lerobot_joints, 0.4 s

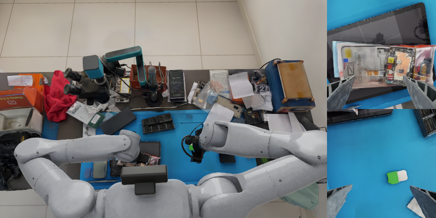R joints 46 -24 -82 -137 59 38 11, 224 -189 93, 5 21 -98, 97 -26 0, 81. L joints 35 -45 -1 -133 -146 23 89, 195 75 71, -1 0 -100, -34 -94 0, 71. Camera -10 -39 1192, 37 -2 -93, -6 -100 0
{"right_j1.pos": 46.2, "right_j2.pos": -24.0, "right_j3.pos": -81.8, "right_j4.pos": -137.1, "right_j5.pos": 59.2, "right_j6.pos": 38.4, "right_j7.pos": 11.2, "right_grip.pos": 98, "left_j1.pos": 35.4, "left_j2.pos": -44.7, "left_j3.pos": -1.4, "left_j4.pos": -132.9, "left_j5.pos": -145.7, "left_j6.pos": 22.7, "left_j7.pos": 89.1, "left_grip.pos": 86}

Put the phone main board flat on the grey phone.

{"right_j1.pos": 46.2, "right_j2.pos": -24.0, "right_j3.pos": -81.8, "right_j4.pos": -137.1, "right_j5.pos": 59.2, "right_j6.pos": 38.4, "right_j7.pos": 11.2, "right_grip.pos": 100, "left_j1.pos": 26.8, "left_j2.pos": -55.2, "left_j3.pos": 6.6, "left_j4.pos": -129.4, "left_j5.pos": -148.3, "left_j6.pos": 17.4, "left_j7.pos": 87.2, "left_grip.pos": 86}
